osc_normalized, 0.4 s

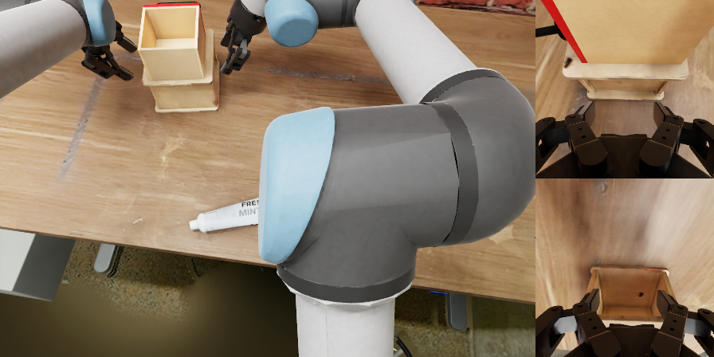R 710 176 96, -8 45 -89, -98 -20 -1, 68. L 666 381 95, 11 -53 -84, -98 -20 -1, 68. Camera 143 -2 745, 41 7 -91, 15 -99 -1

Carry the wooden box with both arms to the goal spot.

[-0.021, 0.054, -0.066, 0.000, 0.000, 0.000, -0.60, 0.020, -0.092, -0.072, 0.000, 0.000, 0.000, -0.60]
